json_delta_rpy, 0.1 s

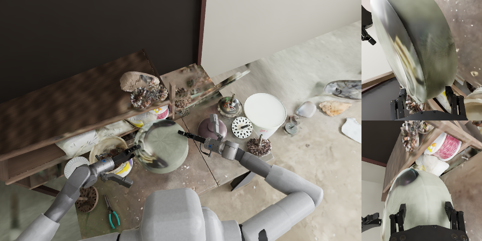R 475 -50 259, 56 75 -36, 20 -54 -82, 72. L 395 194 265, 55 -64 -54, -22 52 -83, 72. Camera 16 -21 1210, 49 -2 -87, -7 -100 -2

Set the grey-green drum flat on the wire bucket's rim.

{"right": {"position": {"x": 0.2, "y": 6.0, "z": 4.5}, "rotation": {"roll": 0.0, "pitch": 0.2, "yaw": 0.2}}, "left": {"position": {"x": -1.1, "y": 5.9, "z": 4.9}, "rotation": {"roll": -0.3, "pitch": -0.2, "yaw": 0.0}}}
